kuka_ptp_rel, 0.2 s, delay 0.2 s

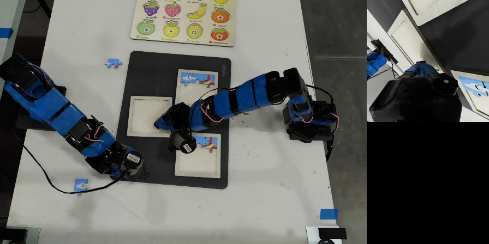R joints -5 34 8 -2 147, -48 25 19, -9 77 -63, -51 -58 -64, 2. L joints 37 10 8 50 92, -162 101 60, -23 -32 -92, -79 62 -1, 45. Camera -266 -31 681, 33 1 -94, 7 -100 2

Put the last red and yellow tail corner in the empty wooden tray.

R: PTP_REL {A1 -0.08, A2 2.22, A3 -0.57, A4 0.45, A5 0.02}
R: GRIP(1.6)
L: PTP_REL {A1 1.65, A2 -1.88, A3 1.16, A4 4.88, A5 7.56}
L: GRIP(45.6)
